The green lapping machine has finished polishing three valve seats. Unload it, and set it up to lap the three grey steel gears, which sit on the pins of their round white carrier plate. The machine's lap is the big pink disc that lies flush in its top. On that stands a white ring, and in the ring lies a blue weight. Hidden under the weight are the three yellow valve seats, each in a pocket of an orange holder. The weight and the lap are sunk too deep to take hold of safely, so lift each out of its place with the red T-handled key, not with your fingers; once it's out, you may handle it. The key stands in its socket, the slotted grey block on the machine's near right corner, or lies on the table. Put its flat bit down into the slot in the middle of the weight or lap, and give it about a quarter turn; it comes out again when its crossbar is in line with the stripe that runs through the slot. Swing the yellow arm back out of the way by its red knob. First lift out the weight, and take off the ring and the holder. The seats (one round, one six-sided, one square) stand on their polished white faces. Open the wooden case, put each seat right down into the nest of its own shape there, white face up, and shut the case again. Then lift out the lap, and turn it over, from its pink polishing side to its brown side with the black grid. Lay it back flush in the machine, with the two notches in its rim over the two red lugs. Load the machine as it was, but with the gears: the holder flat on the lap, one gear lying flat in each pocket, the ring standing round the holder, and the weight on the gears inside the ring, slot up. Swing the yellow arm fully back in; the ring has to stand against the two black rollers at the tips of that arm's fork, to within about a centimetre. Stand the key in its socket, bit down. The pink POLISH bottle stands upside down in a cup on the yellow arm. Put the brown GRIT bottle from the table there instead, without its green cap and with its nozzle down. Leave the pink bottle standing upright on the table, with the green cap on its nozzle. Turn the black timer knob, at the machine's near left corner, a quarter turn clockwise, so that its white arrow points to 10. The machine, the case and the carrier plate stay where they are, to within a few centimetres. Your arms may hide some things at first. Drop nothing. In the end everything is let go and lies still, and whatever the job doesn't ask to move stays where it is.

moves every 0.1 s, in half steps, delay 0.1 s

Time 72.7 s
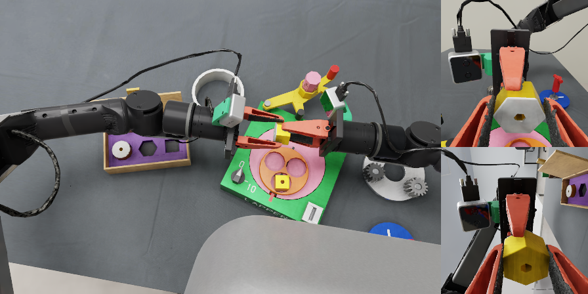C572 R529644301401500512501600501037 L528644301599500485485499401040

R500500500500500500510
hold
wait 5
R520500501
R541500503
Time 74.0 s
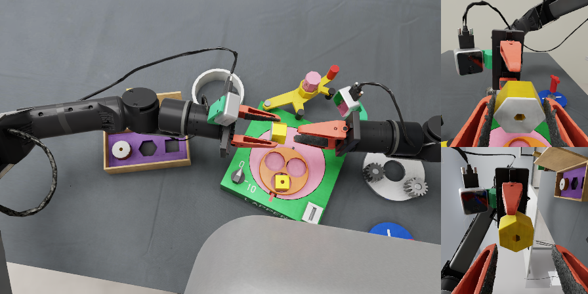C572 R537646298401511501511599511047 L522645301597506477477502403040

R493508483556450450494 L378534533562542554490
R478510477558446449494 L370544525563546556490
R471516471558444449500 L367558515561544556490
R466518467558444449500 L368562509561544556490
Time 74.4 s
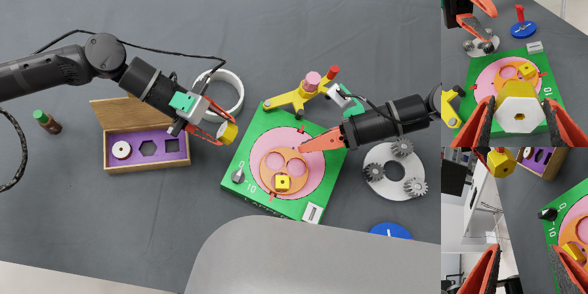C572 R538652294417552480534577554042 L498655305574555461441526424040

R466524469558444449500 L369568506559546557490
R466530469556442450500 L373572506559546559490
R467534471556442450500 L383574506559546559490
R465540472556440448500 L391574505559548557490
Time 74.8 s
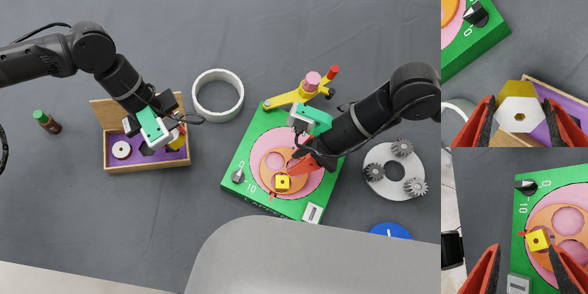C572 R535662288457589485526528592042 L470671309524595482407517467040

R470542479551444453500 L422568505549540546490
R473546484545448458500 L447564501537532540490
R488540490524470476500 L474550502518518521490
R497530492505488493500 L492538503503506506490
